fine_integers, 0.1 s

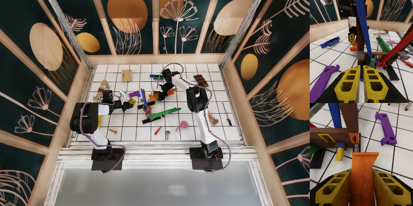R 394 6 56, -20 67 -72, 95 32 3, 38. L 326 150 101, 31 -91 -27, -95 -33 2, 3. Camera -182 3 951, 51 1 -86, -1 -100 -1
39420,577,5619,-14267,-20072,-6145,3785,32572,14964,10135,16868,-11795,12523,314

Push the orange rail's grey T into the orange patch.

38843,684,5807,-14213,-19755,-5948,0,32788,14975,10355,16840,-11888,12629,263
